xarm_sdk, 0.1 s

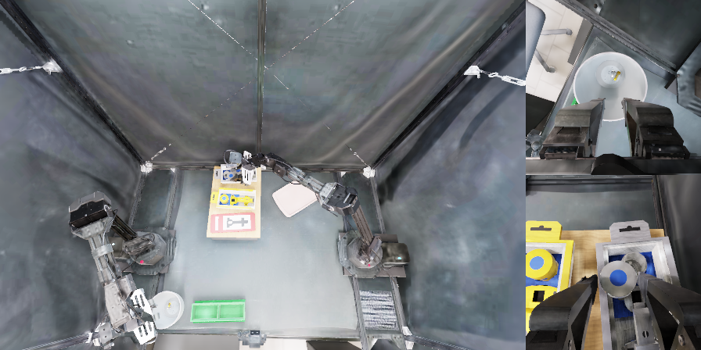R 312 120 167, -1 73 -68, 100 1 0, 38. L -226 350 173, 2 1 -100, 87 50 2, 19. Camera -164 1 1135, 44 -2 -90, 1 -100 3
right.set_servo_cartesian([311.8, 119.7, 167.1, -179.9, -47.3, 90.3])
right.set_gripper_position(522)
left.set_servo_cartesian([-226.3, 350.0, 173.1, 178.8, 0.3, 120.0])
left.set_gripper_position(263)

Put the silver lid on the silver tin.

right.set_servo_cartesian([326.0, 129.6, 176.4, -179.3, -49.7, 91.8])
right.set_gripper_position(0)
left.set_servo_cartesian([-226.2, 350.0, 172.9, 178.8, 0.3, 120.0])
left.set_gripper_position(275)
